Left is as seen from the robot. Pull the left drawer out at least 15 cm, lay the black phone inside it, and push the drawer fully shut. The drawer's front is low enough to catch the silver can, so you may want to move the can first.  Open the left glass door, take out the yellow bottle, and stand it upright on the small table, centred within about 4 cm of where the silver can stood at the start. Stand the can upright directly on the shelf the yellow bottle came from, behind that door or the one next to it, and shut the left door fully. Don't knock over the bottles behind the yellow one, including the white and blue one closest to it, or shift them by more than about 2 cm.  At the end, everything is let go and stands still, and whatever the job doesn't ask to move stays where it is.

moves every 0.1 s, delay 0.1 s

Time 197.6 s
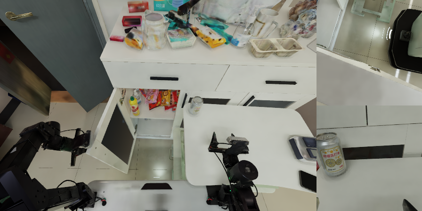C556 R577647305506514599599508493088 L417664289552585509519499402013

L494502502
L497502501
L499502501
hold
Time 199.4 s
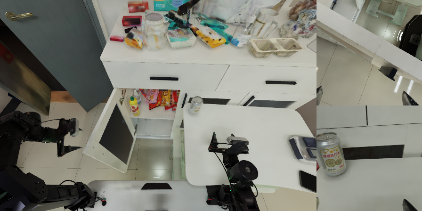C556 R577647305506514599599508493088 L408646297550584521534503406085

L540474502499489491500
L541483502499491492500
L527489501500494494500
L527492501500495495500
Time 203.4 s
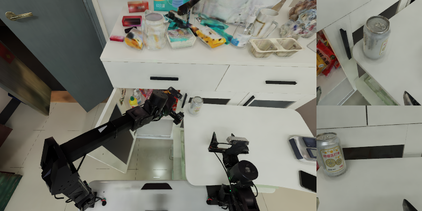C556 R577647305506514599599508493088 L521634333563557552565498424087

L523500510
L524504509
L514502504
L510500504
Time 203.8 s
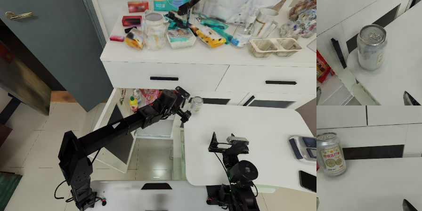C556 R577647305506514599599508493088 L530637337564556553565498424087

L510499505
L511502504
L509502503
L507499503
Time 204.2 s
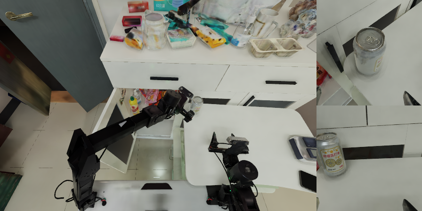C556 R577647305506514599599508493088 L535639339563556553565498424087

L506497503
L506498502
L506499502
L506499502
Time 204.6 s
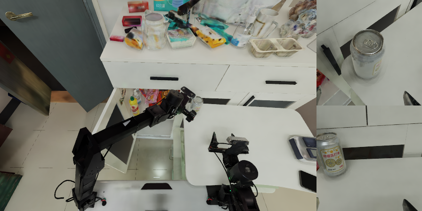C556 R577647305506514599599508493088 L537640340564556554565498424087

L503497501
L501495500
L500494500
L500495500
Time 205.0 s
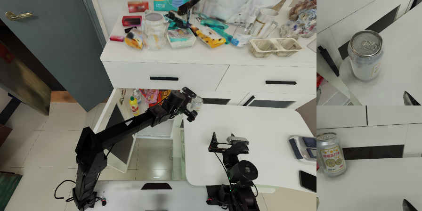C556 R577647305506514599599508493088 L538641340564556554565498424087

L500496500
L500496500
L500497500
L499498500
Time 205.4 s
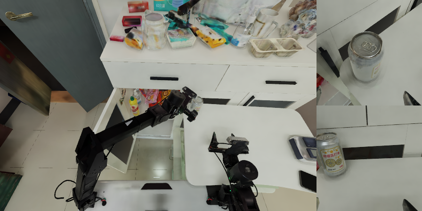C556 R577647305506514599599508493088 L538641340563555554565499424087

L499497500
L499497500
L499498500
L499498500
L499497500
L499497500
L499498500
L499497500
L507503506
L515510512
L521517515
L523518516
L514510510
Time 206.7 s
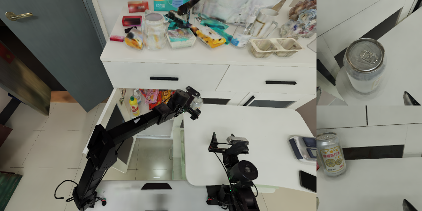C556 R577647305506514599599508493088 L544645345564555554565499424087

L511508508
L513506510
L513509510
L506508505
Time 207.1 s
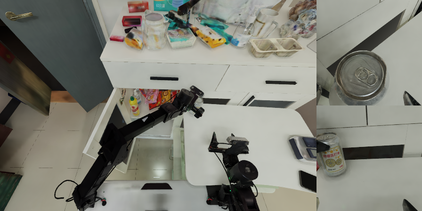C556 R577647305506514599599508493088 L551650350564554554565499424087

L505505503
L506501505
L506503504500500502500
L505505503
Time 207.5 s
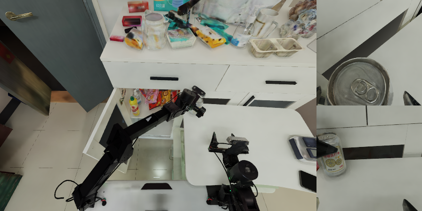C556 R577647305506514599599508493088 L554652352564555554565499424087

L503504502
L503502502
L503502502
L504502502
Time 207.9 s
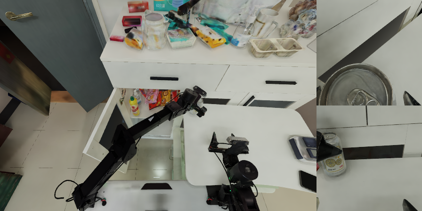C556 R577647305506514599599508493088 L556654354563556554565499424087

L502502501
hold
L499498499
L499497499
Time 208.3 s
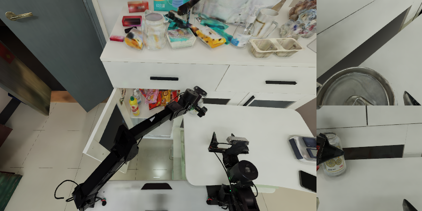C556 R577647305506514599599508493088 L556655355563556554565499424087

L499497499
L499497499
L499497499
L499497499
L500497500
L500497500
L500498500
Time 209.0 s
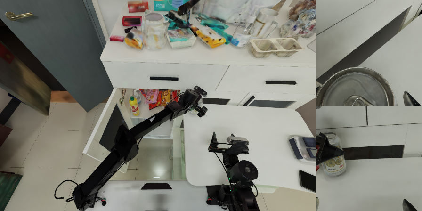C556 R577647305506514599599508493088 L556655355563556554565499424087

hold
hold
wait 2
L499499499500500500460
L499499499500500500460
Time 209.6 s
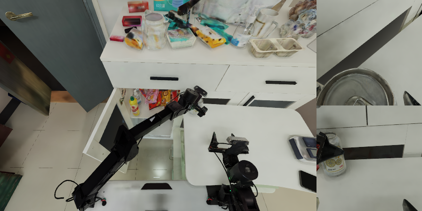C556 R577647305506514599599508493088 L556655355563556554566500424080

L500499500500501500460
L501497499500501500460
L500497499500501500460
L501497499500501499460
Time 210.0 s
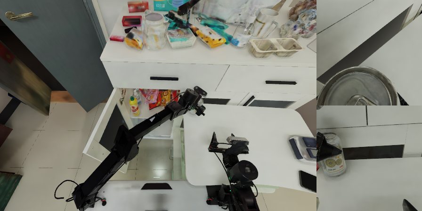C556 R577647305506514599599508493088 L556655355562557554566500425065

L497483496
L493469493
R507496499498503501500 L487459491
R514492497495506501500 L486448493503500497490
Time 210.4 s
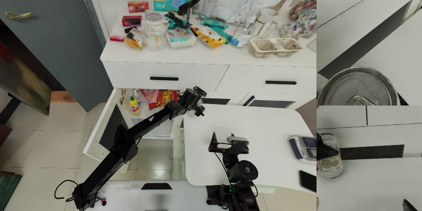C556 R577647305506514599599508493088 L554655352560561552566500424065

R514491496495506501500 L488445497505499495490
R516491496493506502500 L479455500505497494490
R520490495491508503500 L469468502504496495490
R522486495492509503500 L465471505504495495490
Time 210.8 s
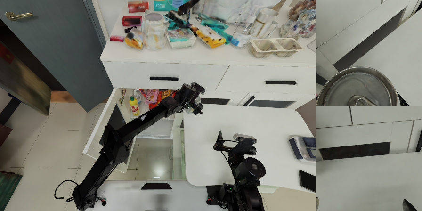C556 R584643304516522596598508482088 L546644349559561552566500425065

R521488495491508503500 L465470509506494494490
R521489494491508503500 L466471509506494493490
R521489494491508502500 L467474508506495493490
R513493496494505501500 L479477506505497494490
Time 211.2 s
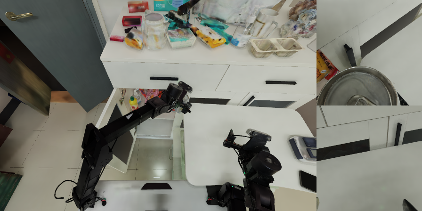C556 R593638302527533590594509468088 L531643350555562557572500430065

R513493496494505502500 L480482506506497494490
R518491494492507503500 L476487506506496493490
R522488494492509502500 L470490508506495494490
R513493496494505502500 L480485510506496494490
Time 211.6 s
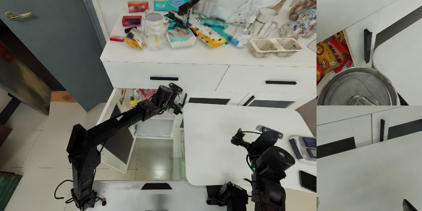C556 R600634300535541584591507458088 L520645349552561559575500434065

R514495494494506502500 L485490512506497494490
R519494492493508503500 L486500511506497494490
R522491491492509503500 L483509511505497495490
R513495493495506503500 L488500510506497495490
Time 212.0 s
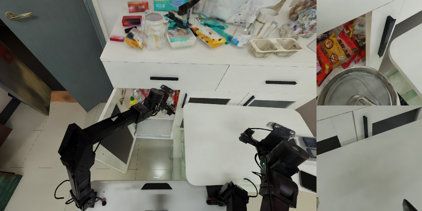C556 R608630298543549576585506448088 L511652351549561562579500438065

R513497492495506503500 L496499512507498494490
R518496490494508504500 L500505514507499494490
R522494489493509504500 L498516515506498495490
R513496492495506503500 L498511511504499496490
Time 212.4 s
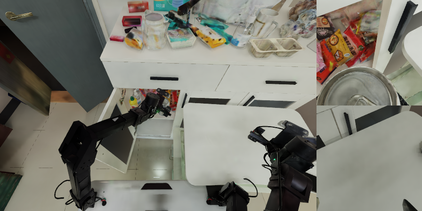C556 R614629295547555569580505441088 L508657354548559565580500441065

R512498491496506504500 L499510511504498496490
R517499487495508505500 L501511514506498495490
R522497486495510505500 L501519515506498496490
R512499491496506504500 L500512511504499497490
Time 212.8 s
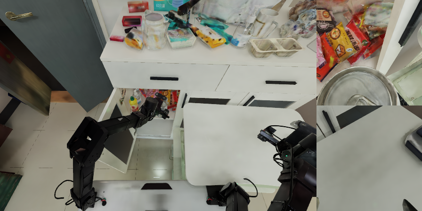C556 R622627291552562558572505430088 L505671356546559566582500443065

R512500490496506505500 L499509514505498496490
R517500485496508506500 L500510518506498495490
R521501483496510506500 L500519518506498496490
R511501489497506504500 L500510513505499496490
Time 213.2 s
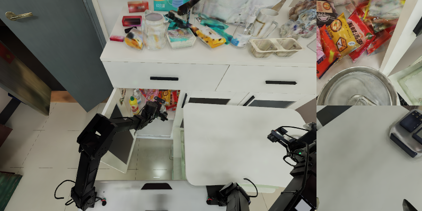C556 R629627287554569548563505423088 L503683359544560567583500445065

R511501489497506504500 L501505518506498496490
R516502485497508506500 L502505524507498495490
R520503482496510507500 L500514526506497496490
R512502488497507505500 L499508519504498497490
